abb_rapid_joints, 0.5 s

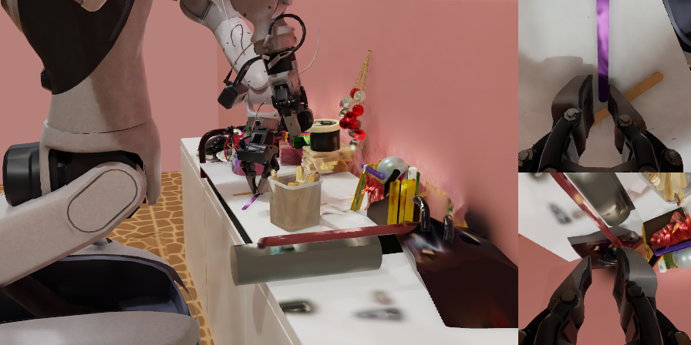R joints 54 -66 -78 -126 -70 -35 10, 359 -266 222, 23 -13 -97, 50 86 0, 20. L joints 18 -81 33 -69 50 -38 -16, 349 17 13, -14 -24 -96, -86 51 0, 12. Camera 49 -1295 466, 22 93 -29, 97 -23 0
T_ROB_R: MoveAbsJ [53.7,-66.1,-78.1,-125.8,-70.1,-35.2,9.9], vmax, fine, tool0;
T_ROB_R: g_MoveTo 19.9;
T_ROB_L: MoveAbsJ [17.8,-81.1,32.9,-69.3,49.7,-38.5,-15.8], vmax, fine, tool0;
T_ROB_L: g_MoveTo 11.8;

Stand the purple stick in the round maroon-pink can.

T_ROB_R: g_MoveTo 21.1;
T_ROB_L: MoveAbsJ [17.0,-81.5,34.6,-69.8,48.8,-37.0,-15.2], vmax, fine, tool0;
T_ROB_L: g_MoveTo 0.0;
